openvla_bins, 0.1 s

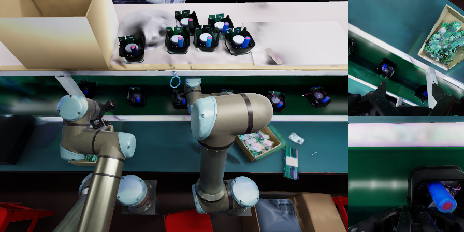R 99 -115 1203, 2 17 99, -100 0 2, 4. L -314 -20 855, -7 2 100, -89 45 -7, 88. Camera 1038, -2 -50 -86

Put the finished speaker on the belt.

127 125 130 128 128 128 0 127 129 129 128 128 127 255
